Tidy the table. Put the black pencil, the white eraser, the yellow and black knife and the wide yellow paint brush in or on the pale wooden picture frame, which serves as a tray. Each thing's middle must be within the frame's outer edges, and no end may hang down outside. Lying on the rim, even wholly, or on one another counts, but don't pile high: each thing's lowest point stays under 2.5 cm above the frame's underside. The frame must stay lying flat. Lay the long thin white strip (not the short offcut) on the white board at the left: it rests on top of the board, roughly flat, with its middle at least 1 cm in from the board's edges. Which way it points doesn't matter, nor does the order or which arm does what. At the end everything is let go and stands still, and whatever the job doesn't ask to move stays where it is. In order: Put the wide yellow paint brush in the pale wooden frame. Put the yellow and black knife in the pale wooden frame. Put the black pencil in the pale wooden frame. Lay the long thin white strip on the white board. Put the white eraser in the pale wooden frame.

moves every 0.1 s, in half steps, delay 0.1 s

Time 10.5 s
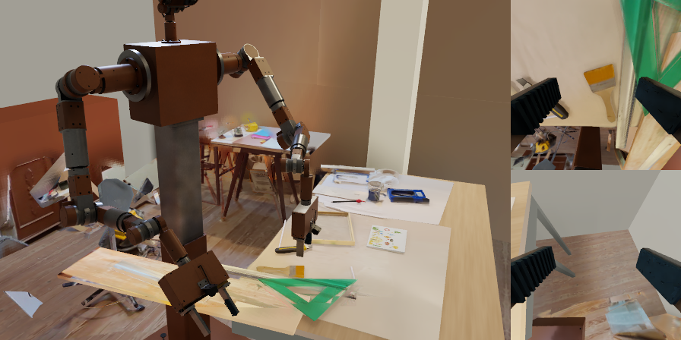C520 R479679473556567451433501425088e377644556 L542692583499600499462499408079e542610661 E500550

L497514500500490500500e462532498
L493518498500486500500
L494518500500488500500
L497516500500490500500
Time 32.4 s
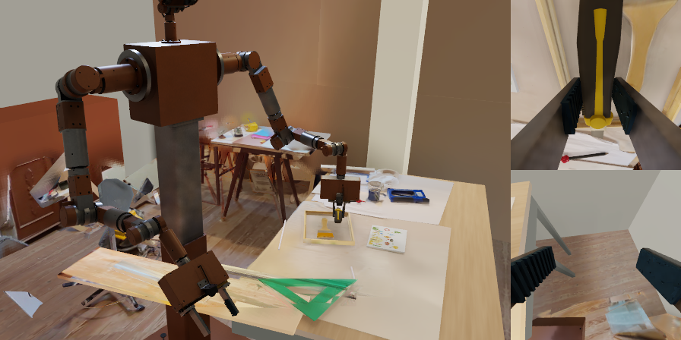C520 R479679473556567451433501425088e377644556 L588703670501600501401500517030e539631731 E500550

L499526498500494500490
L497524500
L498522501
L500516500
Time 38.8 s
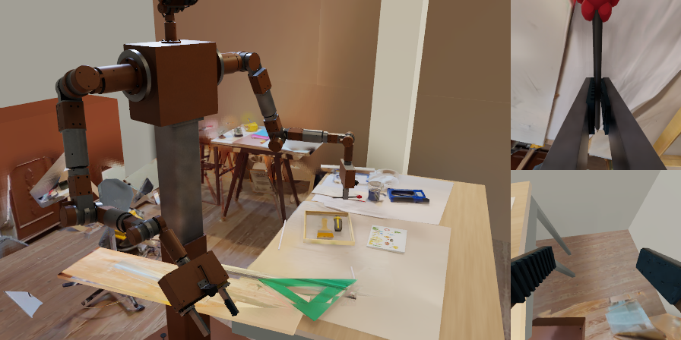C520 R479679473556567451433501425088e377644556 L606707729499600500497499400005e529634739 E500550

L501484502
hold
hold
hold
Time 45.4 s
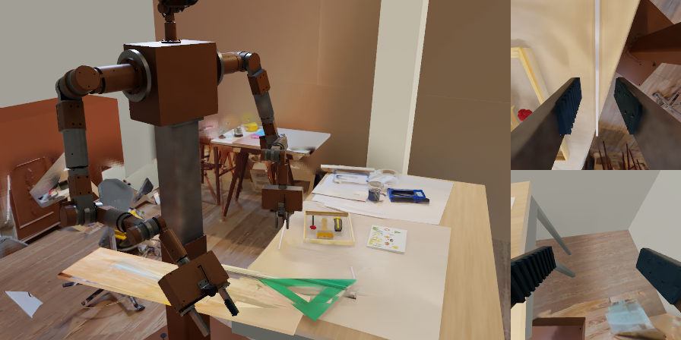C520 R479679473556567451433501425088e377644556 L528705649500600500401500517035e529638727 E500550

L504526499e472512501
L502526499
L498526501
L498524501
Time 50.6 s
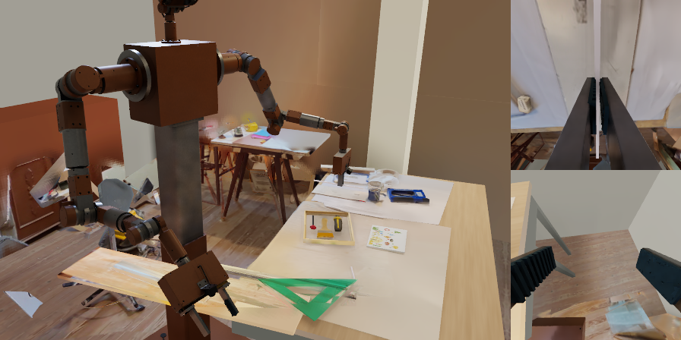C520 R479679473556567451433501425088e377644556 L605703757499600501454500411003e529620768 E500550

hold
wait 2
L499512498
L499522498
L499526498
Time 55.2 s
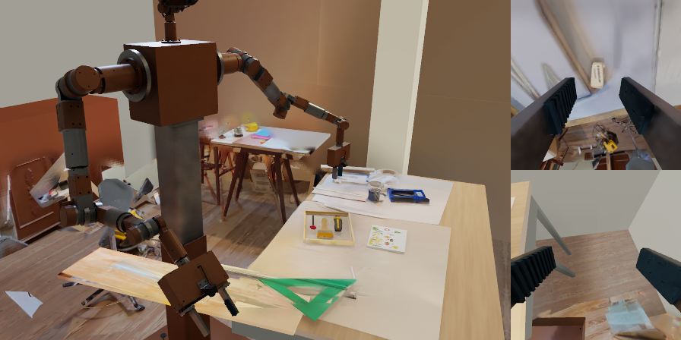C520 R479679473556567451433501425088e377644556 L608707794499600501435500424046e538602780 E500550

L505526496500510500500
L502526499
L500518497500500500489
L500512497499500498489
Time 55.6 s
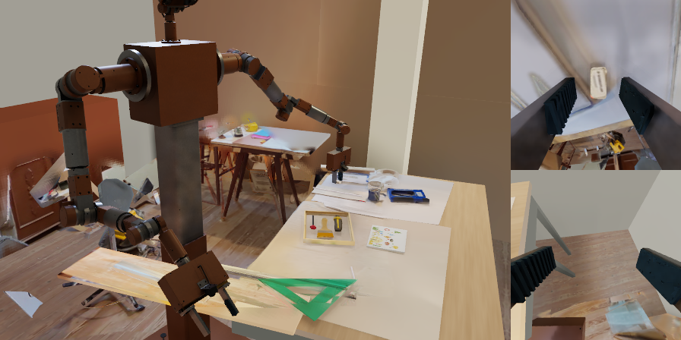C520 R479679473556567451433501425088e377644556 L609712794499600501430500428043e541604776 E500550

L502506499499500498460
L500502500500500500463
L502500499500500500474
L500500500500500500485
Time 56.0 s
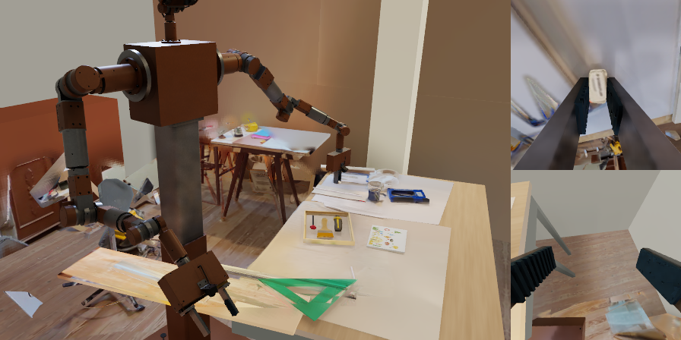C520 R479679473556567451433501425088e377644556 L609714794499600501430500428016e541605775 E500550

L500500500500500500485
L500500500500500500485
L500488500
L500476500
L500474503
L500474503
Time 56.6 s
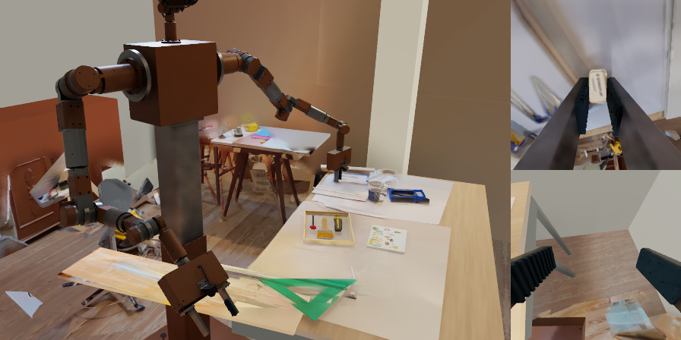C520 R479679473556567451433501425088e377644556 L609711793499600501430500428017e540604777 E500550

L498472501
L498472501
L498474501
L500474503
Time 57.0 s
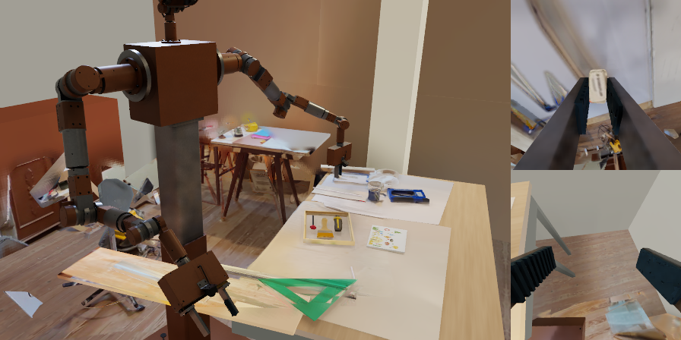C520 R479679473556567451433501425088e377644556 L609705793499600501430500428017e537601781 E500550

L500472503
L500474503
L498486501
hold
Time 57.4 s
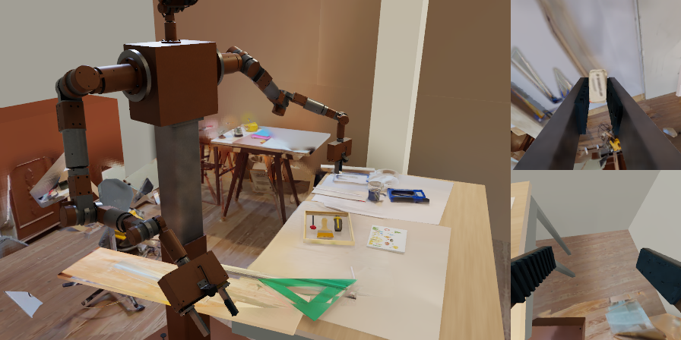C520 R479679473556567451433501425088e377644556 L609699794499600501430500428017e536599784 E500550

hold
hold
L501500489501502502490e505500496
L501504462501510504490e508502493
L499510425502520506490e511506488
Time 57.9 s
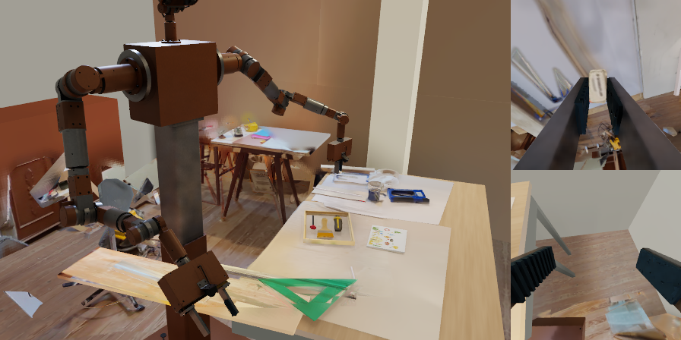C520 R479679473556567451433501425088e377644556 L609699792498600501429500430017e536599783 E500550

L494512389504528507490e513512484
L488510360502534509490e517514477
L479508334502540506490e522514473
L467502317501546504490e524514469
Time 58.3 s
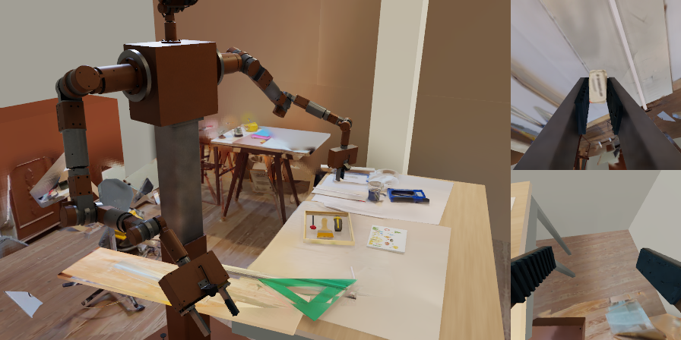C520 R480679473556567451434501425088e377644556 L606701767493600505415497447017e539601780 E500550

L451494310501548504490e527516467
L439486312498546501490e527514464
L431474314496546498490e527514464
L425466335495542497490e525512465
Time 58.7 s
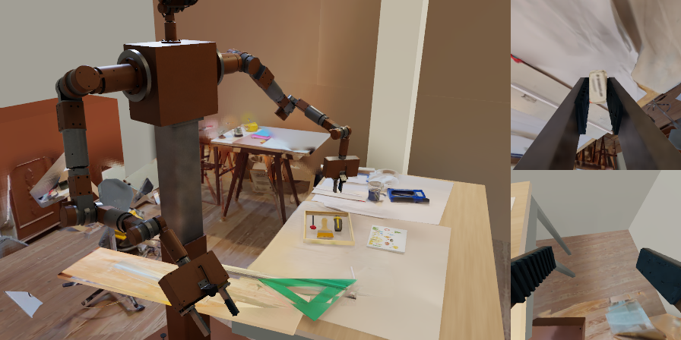C520 R480679473556567451433501425088e377644556 L595700727494599508402495479016e545604773 E500550

L422462354492538497490e524510466
L423462376492532497490e521508469
L433460400492526497490e518506474
L449468431492520497490e513502481
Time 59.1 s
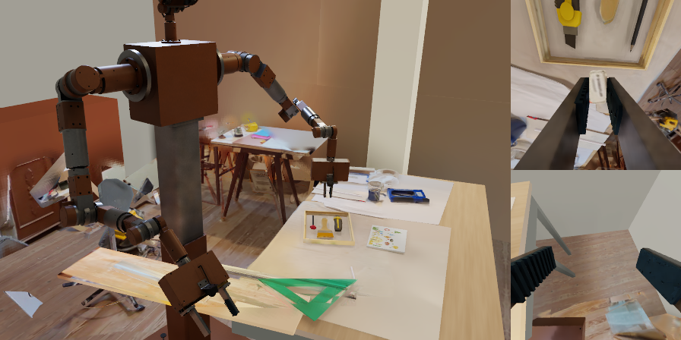C520 R480679473556567451433501425088e377644556 L579692697498600504400498506016e549606766 E500550

L469480458495512497490e508502491
L490494488e503502495
hold
hold
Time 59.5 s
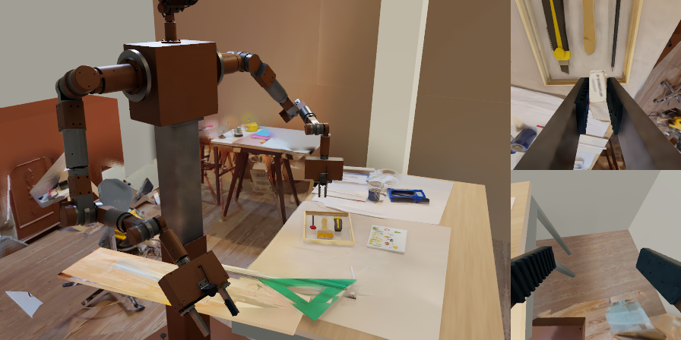C520 R479679473556567451433501425088e377644556 L573688690500600501401500514016e551606764 E500550

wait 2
L500510500
L499522498
L499526498
L499526498
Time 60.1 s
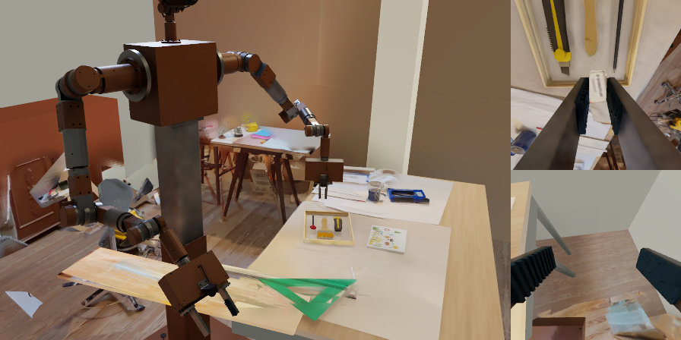C520 R479679473556567451433501425088e377644556 L574690689500600501401500513017e550608764 E500550

L500526500
L498526501
L497526500
L499526498
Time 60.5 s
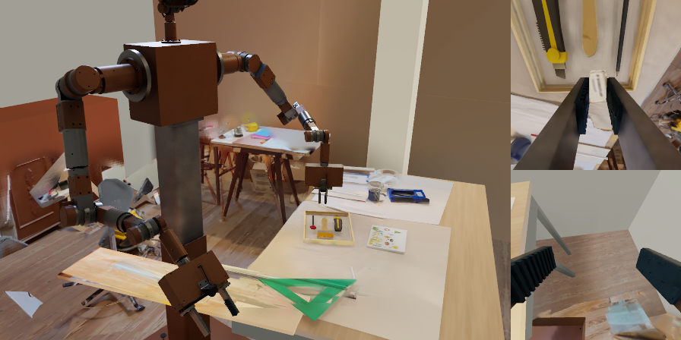C520 R479679473556567451433501425088e377644556 L574696689500600501401500513017e549610763 E500550

L500526500
L500526500
L497526500
L497526500
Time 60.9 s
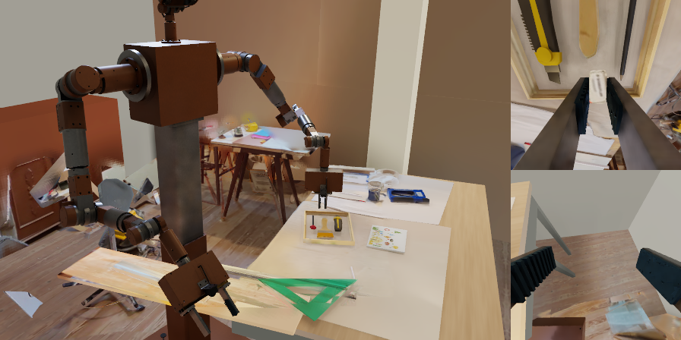C520 R479679473556567451433501425088e377644556 L574702689500600501401500513017e547612761 E500550

L500526500
L500526500
L497524500
L497522500
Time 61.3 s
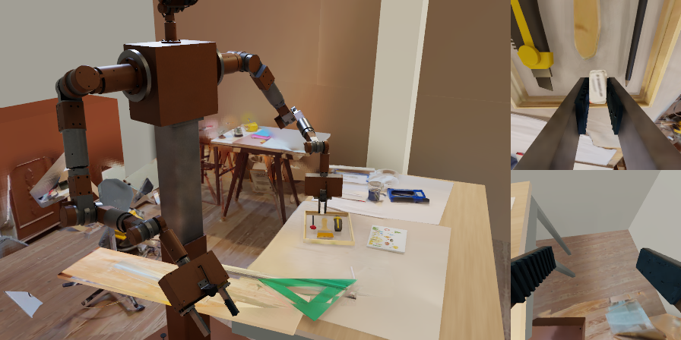C520 R479679473556567451433501425088e377644556 L574707689500600501401500513017e546615760 E500550

L500516500
L500510500
L500510500
L500506500500500500514
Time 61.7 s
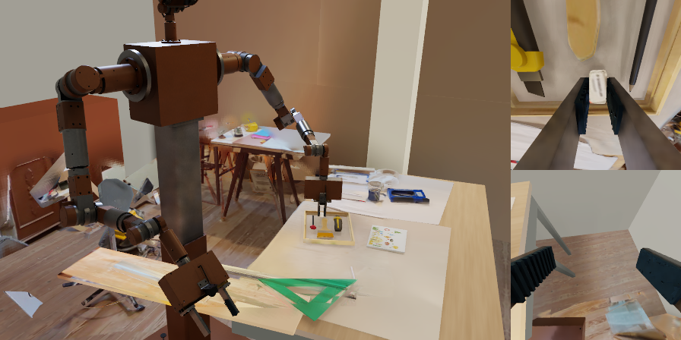C520 R479679473556567451433501425088e377644556 L574710689500600501401500513017e545616759 E500550

L499502498500500500513
L500500500500500500509
hold
hold
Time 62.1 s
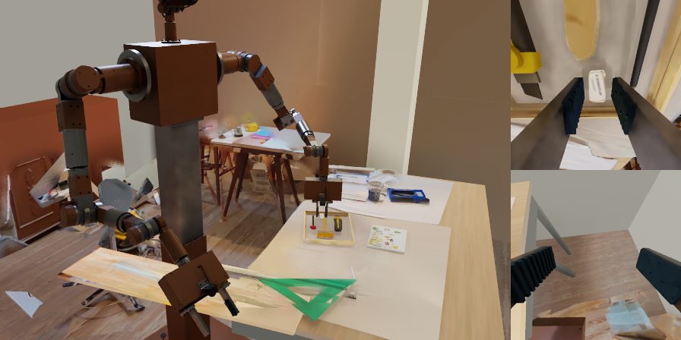C520 R479679473556567451433501425088e377644556 L573711689500600501401500513029e545616759 E500550

hold
L500488500
L500476500
L500474500500500500540
L500474500500500500540
L501474502500500500540
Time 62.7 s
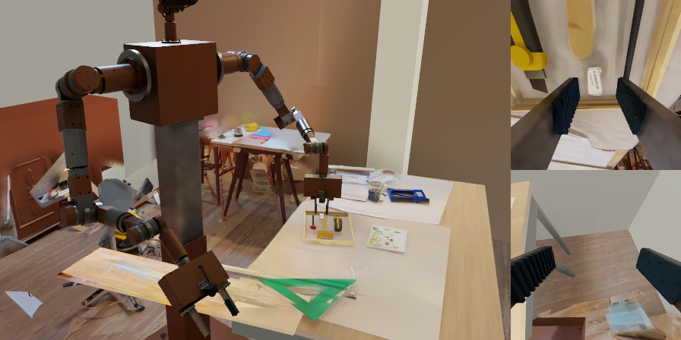C520 R479679473556567451433501425088e377644556 L573707689500600501401500514045e546615760 E500550

L501472502500500500537
L500484500500500500524
L502498499500500500512
hold
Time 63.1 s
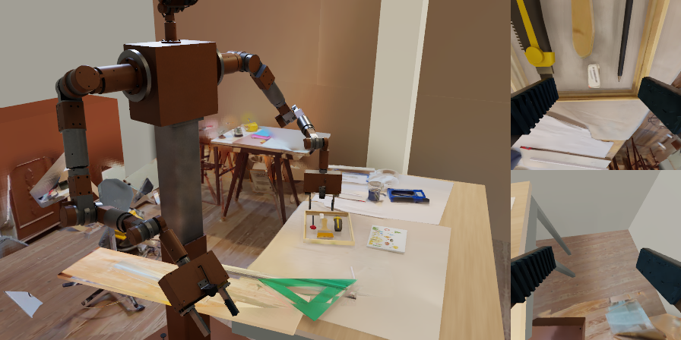C520 R479679473556567451433501425088e377644556 L573703689500600501401499514087e547613761 E500550

hold
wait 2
L493486504500504500500e501494507
L475454508500512500500e507476523
L452420515500522500500e513458539
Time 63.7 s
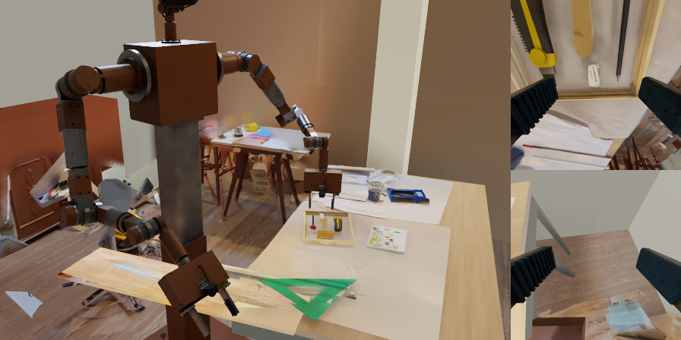C520 R479679473556567451433501425088e377644556 L572700689500600501401500517088e547611762 E500550

L439404518500530500500e512448545
L441412524500528500500e513448539
L462444517500518500500e508466525
L482476510500508500500e503486510
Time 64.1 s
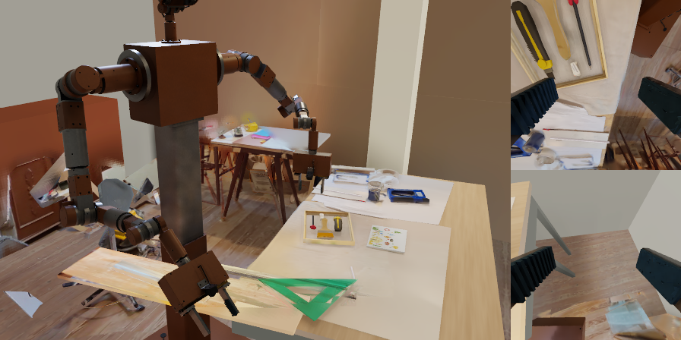C520 R479679473556567451433501425088e377644556 L560682693500600501406500534088e550602770 E500550

L496496501
hold
hold
hold
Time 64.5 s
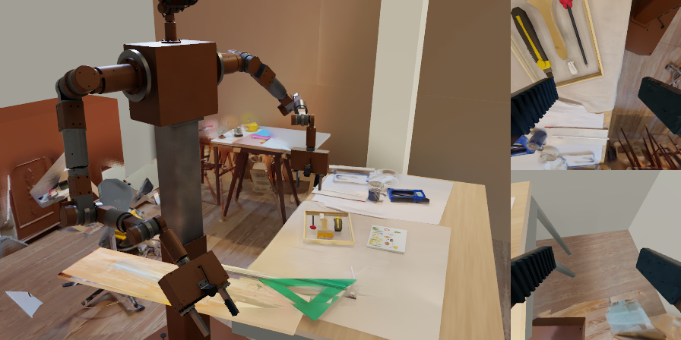C520 R479679473556567451433501425088e377644556 L559680694500600501407500536088e550601771 E500550

hold
hold
hold
hold
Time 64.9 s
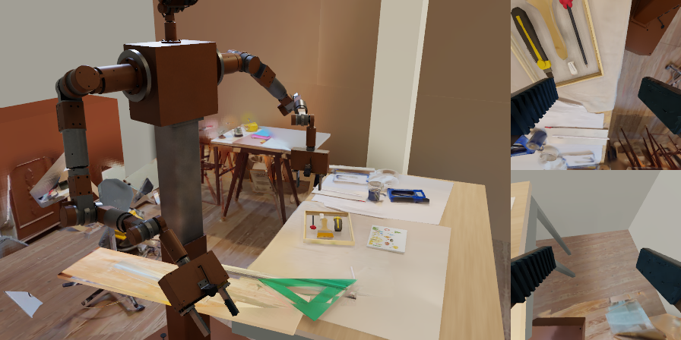C520 R479679473556567451433501425088e377644556 L559680694500600501407500536088e550601771 E500550

hold
hold
hold
hold
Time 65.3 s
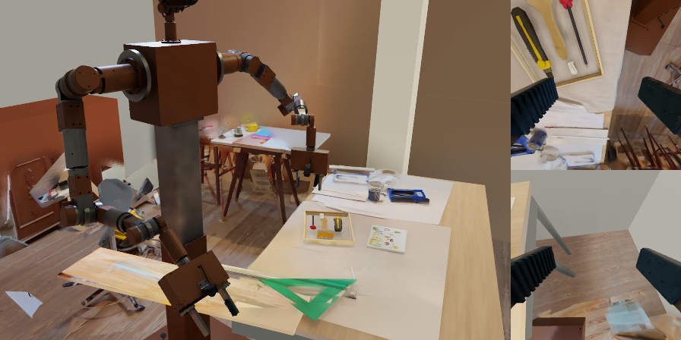C520 R479679473556567451433501425088e377644556 L559680694500600501407500536088e550601771 E500550

hold
hold
hold
hold
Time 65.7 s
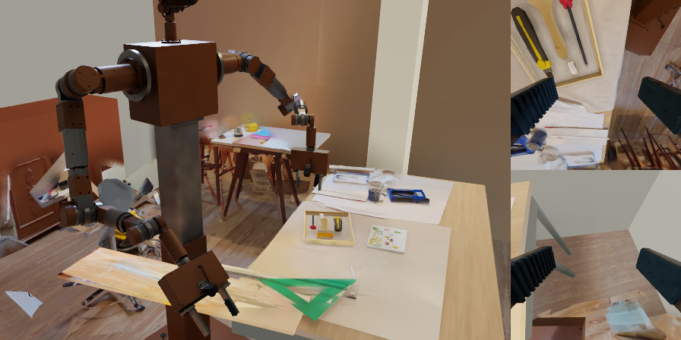C520 R479679473556567451433501425088e377644556 L559680694500600501407500536088e550601771 E500550

done
